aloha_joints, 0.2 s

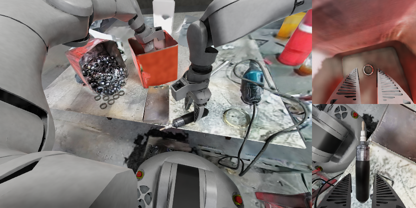R joints 63 -20 -115 -117 41 -47 54, 389 8 48, 0 0 -100, 81 59 0, 65. L joints -53 27 129 -44 -58 20 -56, 739 232 84, 30 -24 -92, -91 -36 -20, 52. Base. Head 15 50. Camera 33 39 519, 62 23 -75, 23 -97 -10
[-0.927, 0.469, 2.245, -0.762, -1.017, 0.342, -0.973, 0.43, 1.104, -0.345, -2.010, -2.034, 0.721, -0.821, 0.937, 0.54, 0.000, 0.000, 0.000, 0.264, 0.869]

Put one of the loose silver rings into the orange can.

[-1.050, 0.530, 2.265, -0.902, -1.022, 0.429, -0.972, 0.45, 1.150, -0.357, -1.988, -2.037, 0.735, -0.814, 0.982, 0.56, 0.000, 0.000, 0.000, 0.263, 0.869]
